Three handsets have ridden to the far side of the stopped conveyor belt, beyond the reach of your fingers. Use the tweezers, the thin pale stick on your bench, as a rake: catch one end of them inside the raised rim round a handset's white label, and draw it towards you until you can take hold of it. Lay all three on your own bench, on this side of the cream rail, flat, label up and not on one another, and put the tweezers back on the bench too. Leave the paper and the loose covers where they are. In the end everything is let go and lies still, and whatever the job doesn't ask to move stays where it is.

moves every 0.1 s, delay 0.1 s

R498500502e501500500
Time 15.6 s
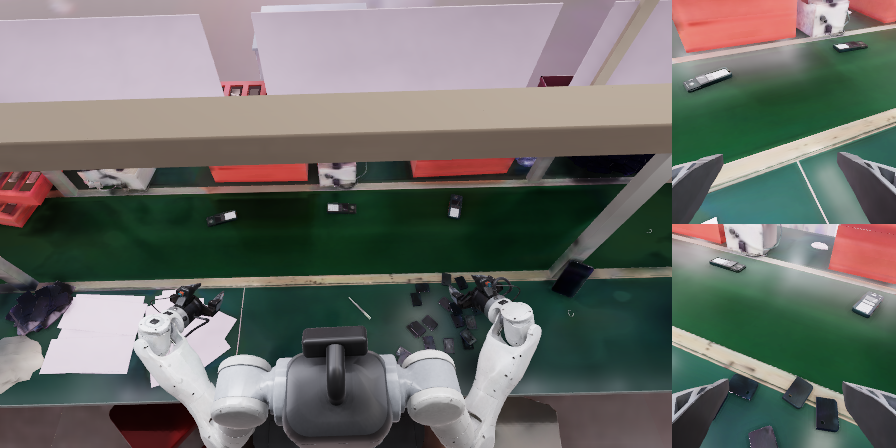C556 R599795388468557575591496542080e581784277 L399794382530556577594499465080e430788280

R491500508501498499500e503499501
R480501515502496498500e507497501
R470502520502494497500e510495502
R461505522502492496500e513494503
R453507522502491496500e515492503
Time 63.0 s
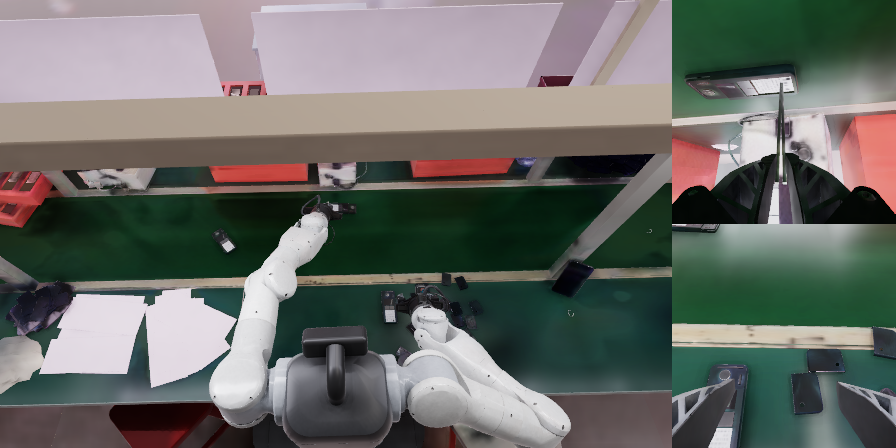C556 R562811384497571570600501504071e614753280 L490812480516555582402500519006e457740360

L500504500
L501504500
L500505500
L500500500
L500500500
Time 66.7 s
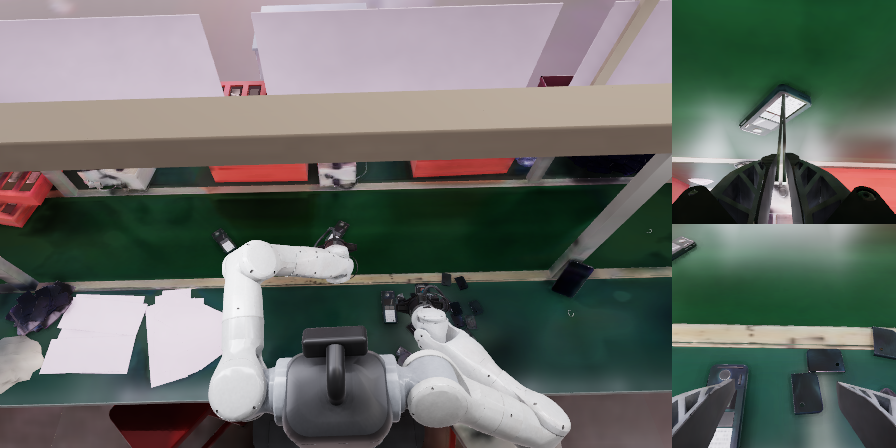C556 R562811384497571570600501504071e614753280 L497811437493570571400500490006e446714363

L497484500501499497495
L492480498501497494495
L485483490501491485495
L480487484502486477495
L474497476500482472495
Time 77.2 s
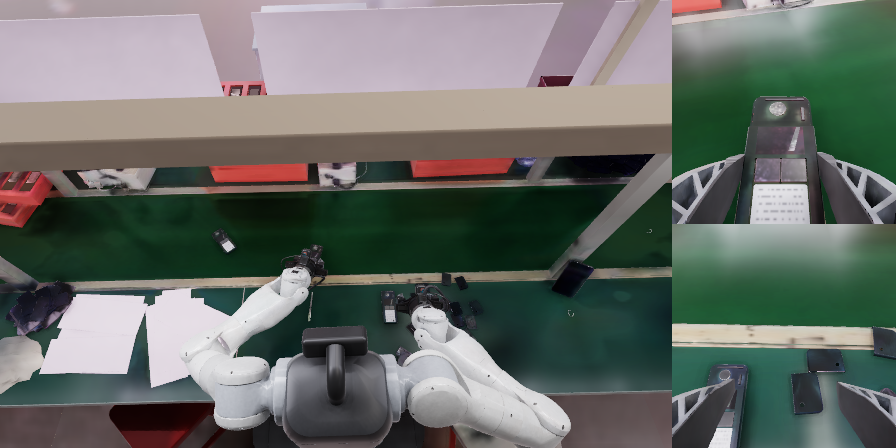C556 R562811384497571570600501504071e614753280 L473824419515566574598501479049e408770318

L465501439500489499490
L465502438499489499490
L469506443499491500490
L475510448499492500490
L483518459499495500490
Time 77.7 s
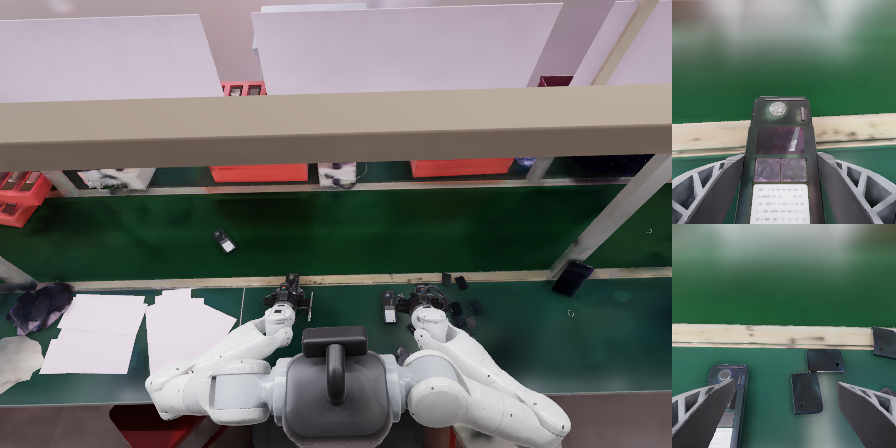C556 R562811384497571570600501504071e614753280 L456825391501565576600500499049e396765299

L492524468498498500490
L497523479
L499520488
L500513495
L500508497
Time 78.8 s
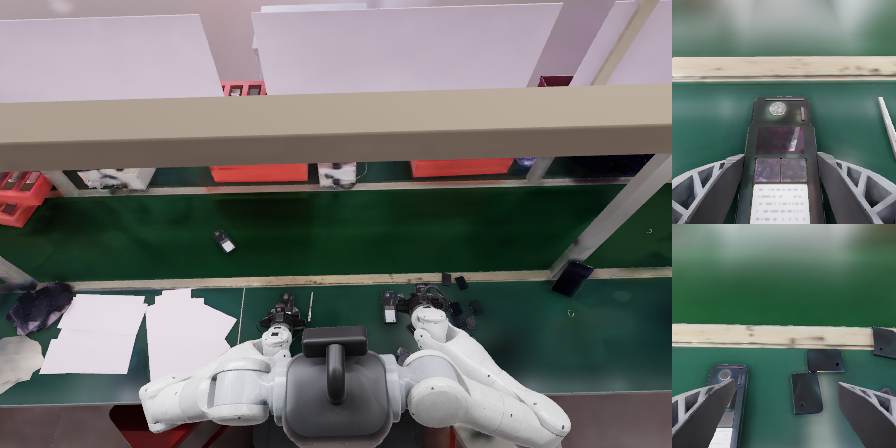C556 R562811384497571570600501504071e614753280 L454835381499566575600500501056e394763293

L500495500500500500516
L500490500
L495482505500499500500
L491475510501497500500
L480475523502493500500
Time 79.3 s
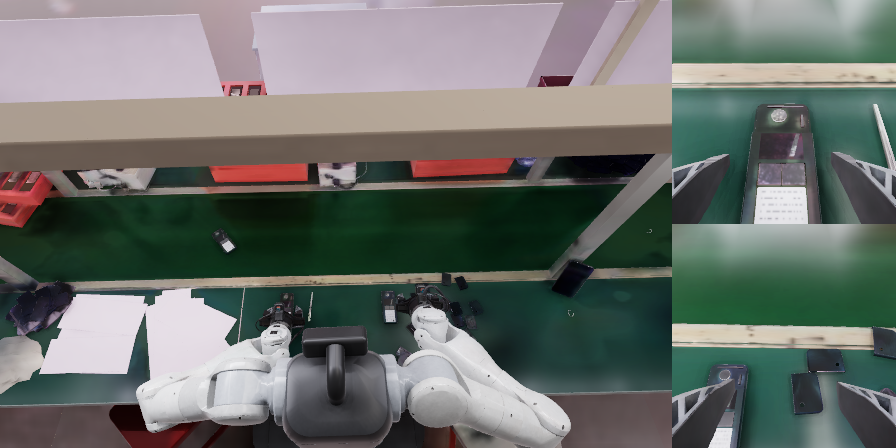C556 R562811384497571570600501504071e614753280 L452829382498567575600500503071e393762294

L472481533501490500500
L460487545501487501500
L455492551502485501500
L452494553502484501500
L452495552501484500500
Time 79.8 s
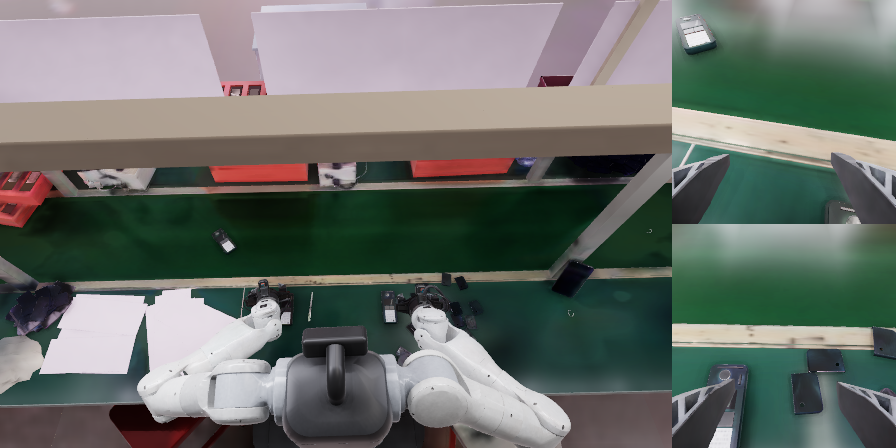C556 R562811384497571570600501504071e614753280 L433825403481566572597500526071e395763301

L452494553501483500500
L452494553502483501500
L453494552502484500500
L453495551501484500500
L454496550501484500500
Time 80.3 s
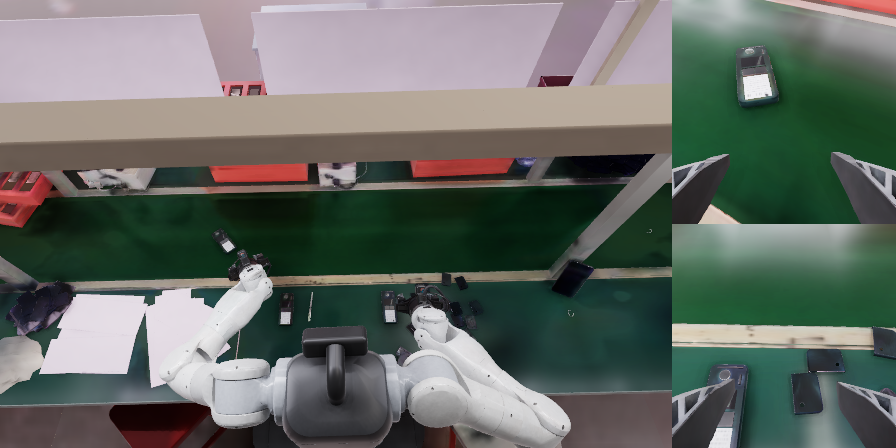C556 R562811384497571570600501504071e614753280 L409824428460565564585500552071e404768316

L456497549501485500500
L463500540501489500500
L470502533500493500500
L481505520500497501500
L489503511
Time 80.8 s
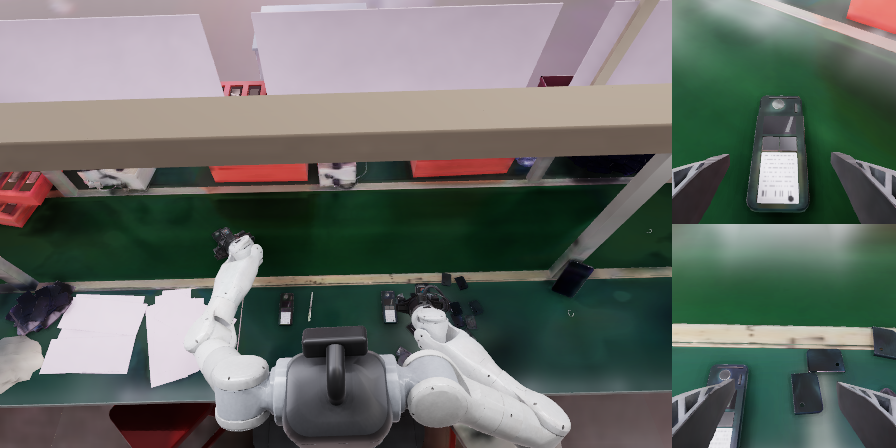C556 R562811384497571570600501504071e614753280 L392826446450565558576500565071e415767333

L496502504
L498499502
hold
hold
hold
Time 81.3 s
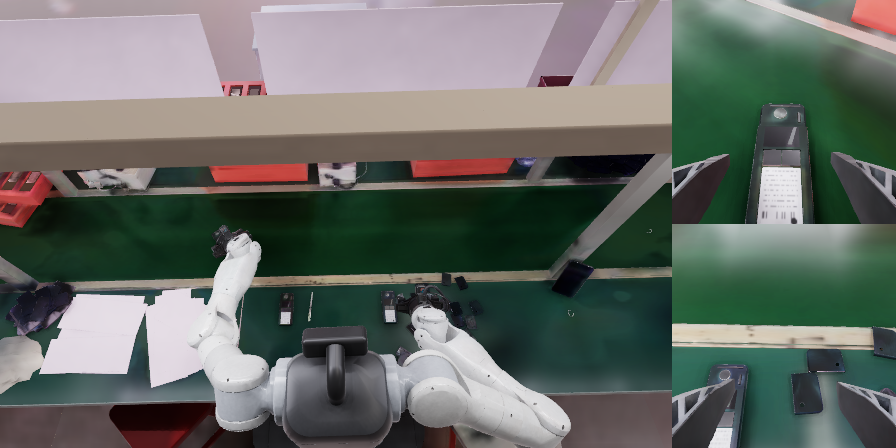C556 R562811384497571570600501504071e614753280 L391826447450564558576500566071e417765336

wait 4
L499503502499500499500
L497506503
L495511505499500499500
L493515507498501499500
L492516507
L492514506499500499500
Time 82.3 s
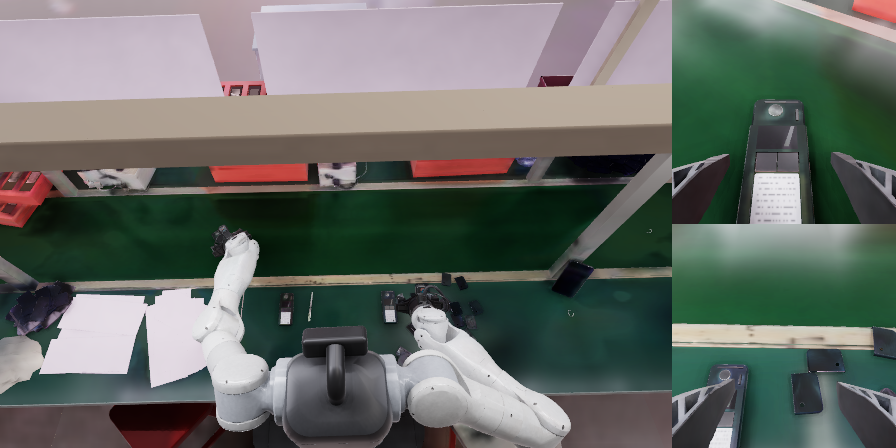C556 R562811384497571570600501504071e614753280 L389832451452567557577500564071e420764340

L495510503
L496505502
L499502501
hold
hold
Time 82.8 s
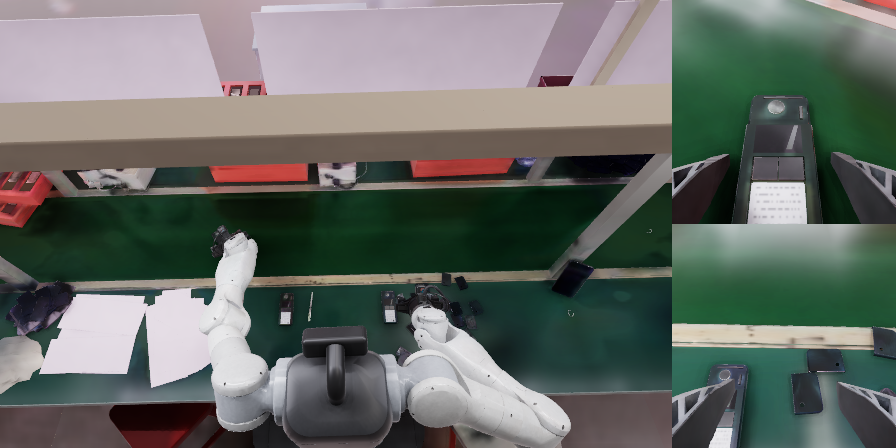C556 R562811384497571570600501504071e614753280 L388835452453567557577500564071e424762343

hold
L500500500500500500466
L500500500500500500466
L499500500500500500479
L500500500500500500489
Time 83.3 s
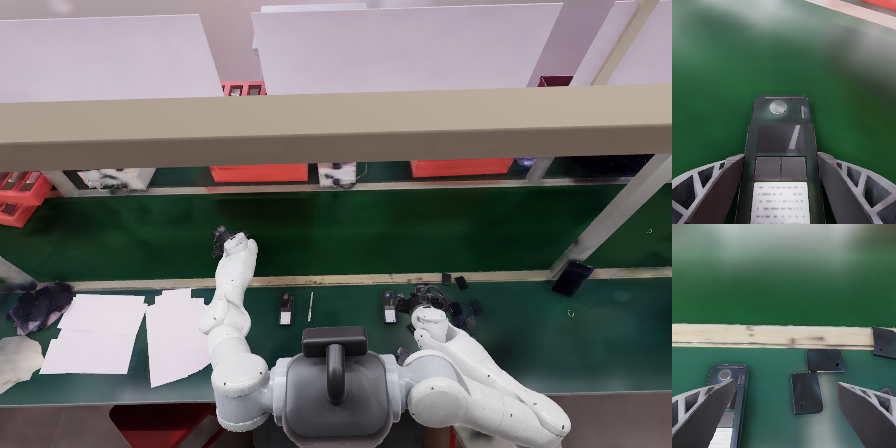C556 R562811384497571570600501504071e614753280 L388835452453567557577500564049e424762343

L500500500500500500489
L500500499500500500489
L500500499
L499501500
hold
hold
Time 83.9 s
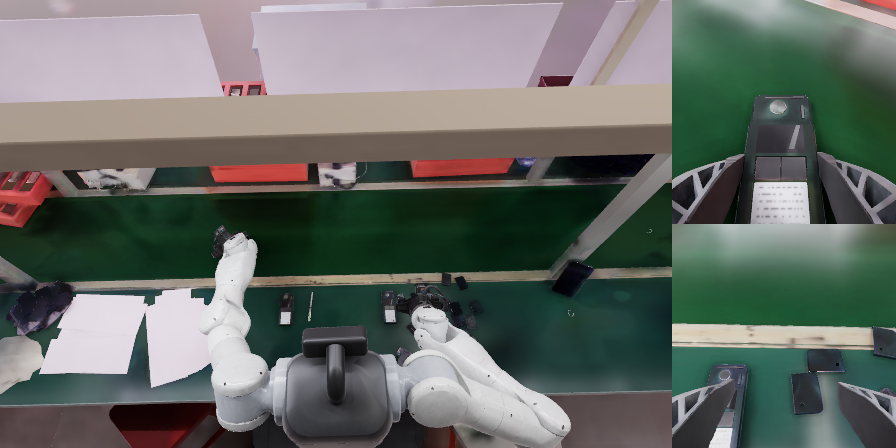C556 R562811384497571570600501504071e614753280 L387835452453567557577500564049e423763343

hold
L501495499
L502490498
L505482493
L509476489500501500490
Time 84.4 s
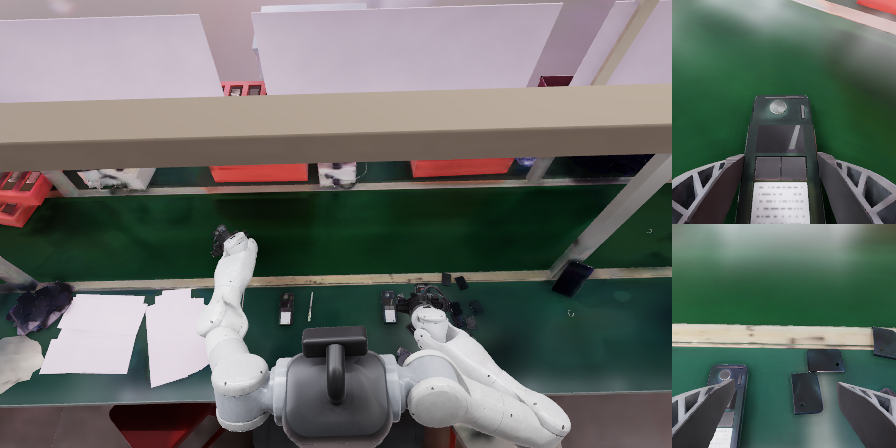C556 R562811384497571570600501504071e614753280 L388831450452567556576500565049e419764338

L517478478500506500490
L524483467500509499490
L530493454500512500490
L535498448501514500490
L537503443500514500490
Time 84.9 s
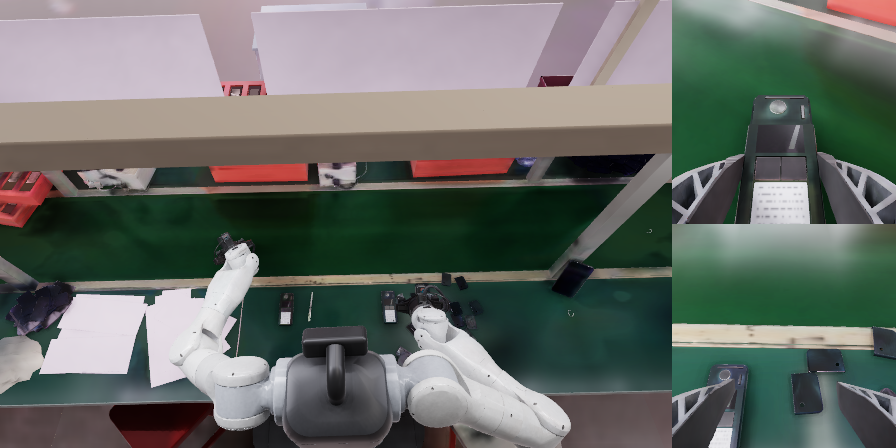C556 R562811384497571570600501504071e614753280 L401824432462567564586500551049e404765319

L537502442499514500490
L537502442499515499490
L536501443500515500490
L536502443499514500490
L537504442499514500490
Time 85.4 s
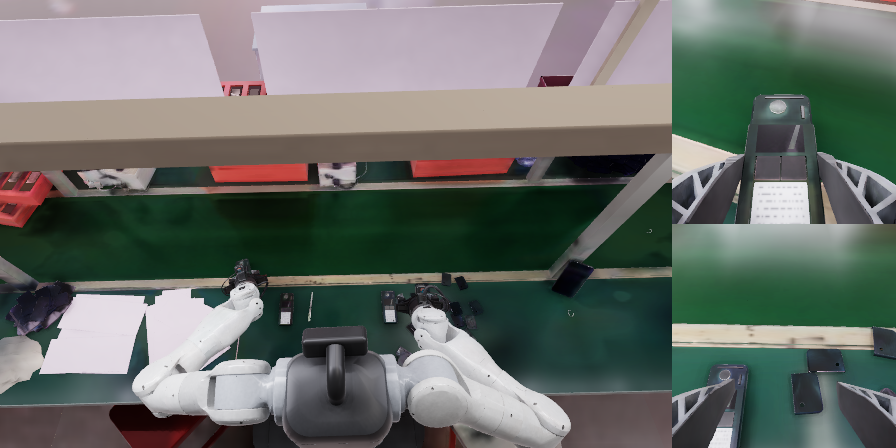C556 R562811384497571570600501504071e614753280 L420824403479567571596500528049e391757299

L531508448499512500490
L525513452498510500490
L515518464499506500490
L508524473499504500490
L503522484
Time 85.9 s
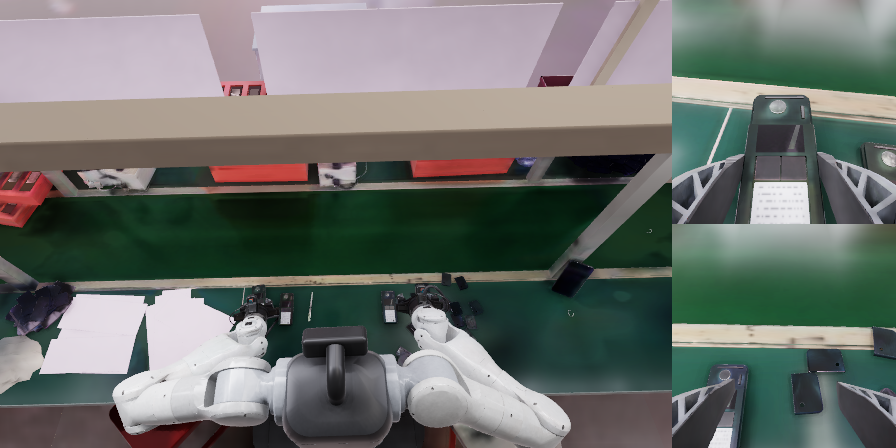C556 R562811384497571570600501504071e614753280 L431830383490567574599500513049e386750291

L500519490
L500511497
L500507499
L500503500
L499501500
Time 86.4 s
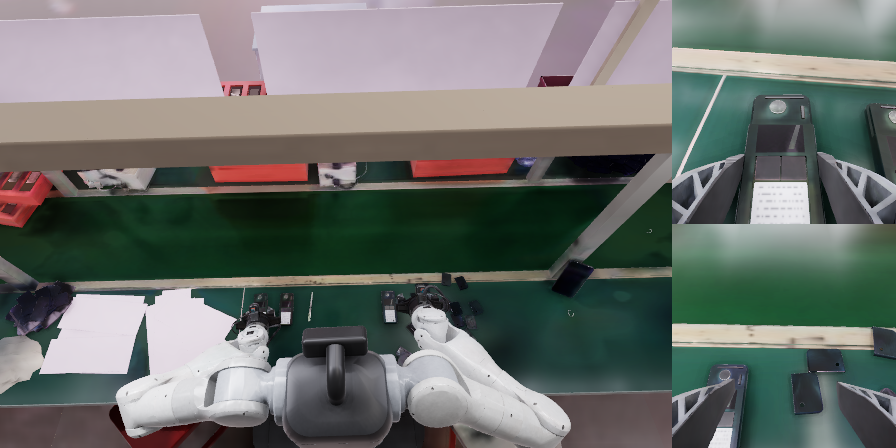C556 R562811384497571570600501504071e614753280 L432835381490568573599500513049e387752290

hold
hold
L499500501500500500524
L499499501500500500524
L499494500500500500516
L500490501
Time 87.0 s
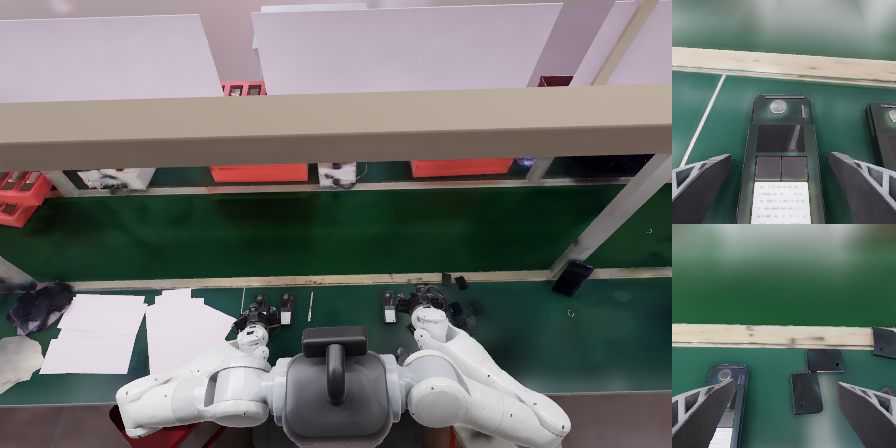C556 R562811384497571570600501504071e614753280 L431835380491568573599500513071e386750290

L500476501
L500464501
L501456502
L502454502
L502464502
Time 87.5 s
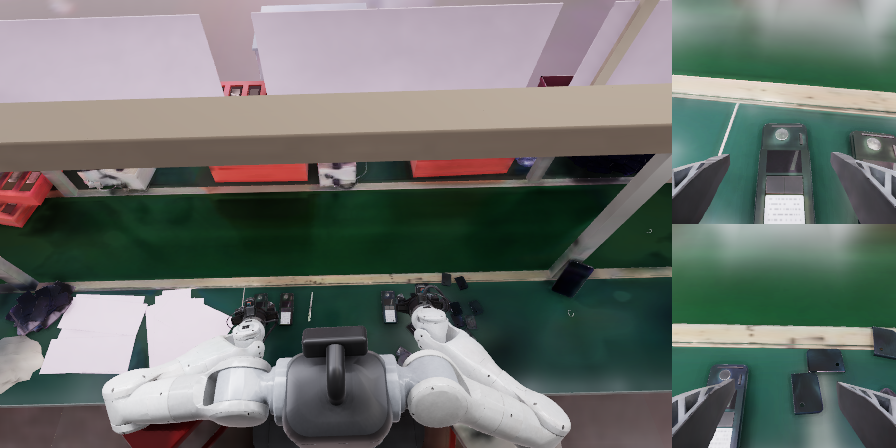C556 R562811384497571570600501504071e614753280 L431818380490568572599500513071e383740291

L502475503
L501487501
L500494502
hold
hold
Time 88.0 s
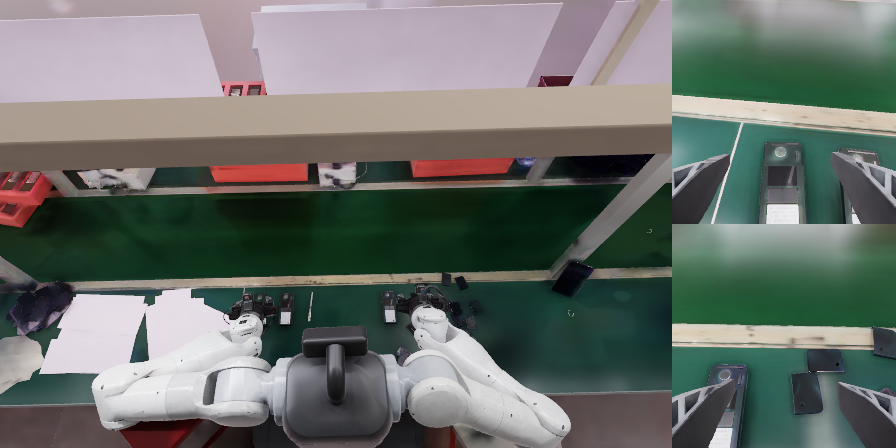C556 R562811384497571570600501504071e614753280 L431812380491568573599500513071e381734292

hold
hold
hold
hold
hold
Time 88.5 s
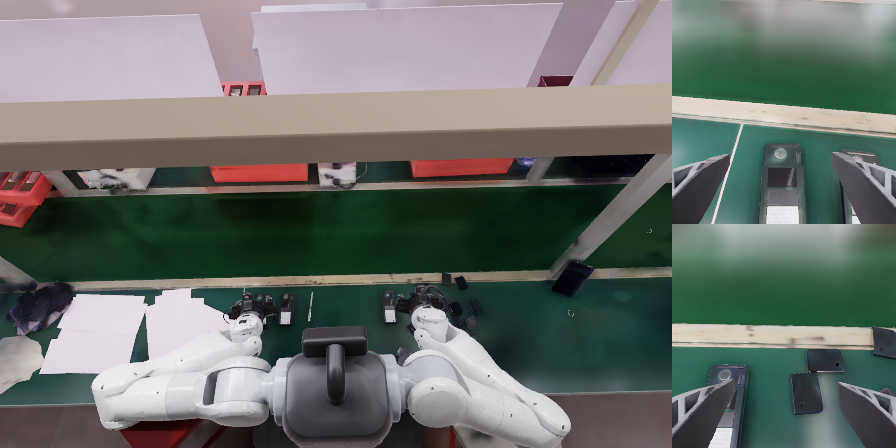C556 R562811384497571570600501504071e614753280 L431812381491568573599500513071e381734292

hold
hold
hold
hold
hold
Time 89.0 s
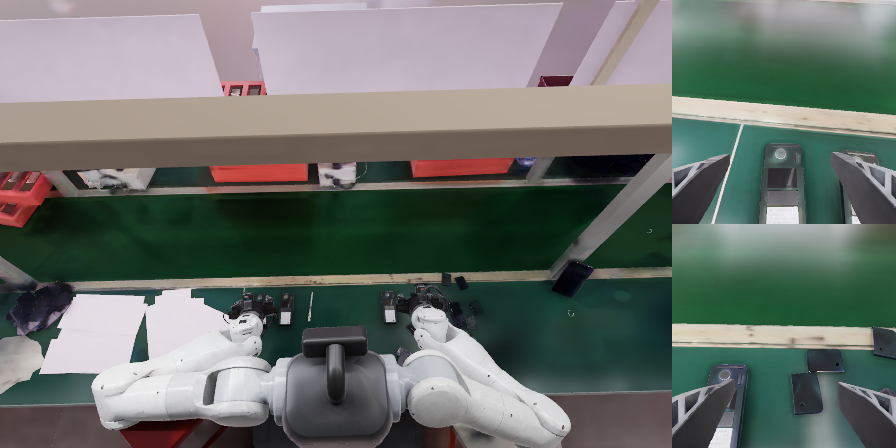C556 R562811384497571570600501504071e614753280 L431812381491568573599500513071e381734292

done
